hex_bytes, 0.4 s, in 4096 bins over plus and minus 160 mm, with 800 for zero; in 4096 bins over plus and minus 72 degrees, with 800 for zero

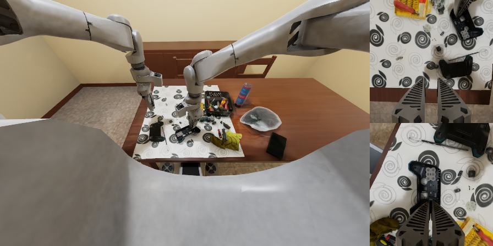R 39 533 412, 0 100 -1, -49 0 87, 4. L -211 448 507, 0 100 0, 4 0 -100, 36. Base. Head 0 51. Camera 560, -1 77 64, 100 1 0

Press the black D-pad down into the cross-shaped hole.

7FF7FA829800800800F50800800800800800800B06800800800800800
